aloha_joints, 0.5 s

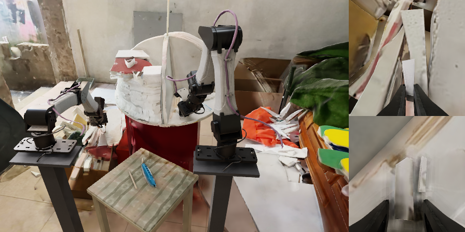R joints 19 109 36 19 -9 -20, 348 -161 572, 50 34 -79, 64 -76 8, 36. L joints 2 192 133 11 -16 -16, 612 382 322, 64 30 -71, 42 -91 -1, 8. Camera -647 -187 1158, 85 6 -52, 7 -100 0
[0.042, 3.350, 2.319, 0.199, -0.280, -0.286, 0.09, 0.339, 1.895, 0.628, 0.335, -0.157, -0.344, 0.40]

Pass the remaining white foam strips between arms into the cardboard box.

[0.042, 3.350, 2.319, 0.199, -0.280, -0.286, 0.35, 0.339, 1.895, 0.628, 0.336, -0.159, -0.345, 0.00]
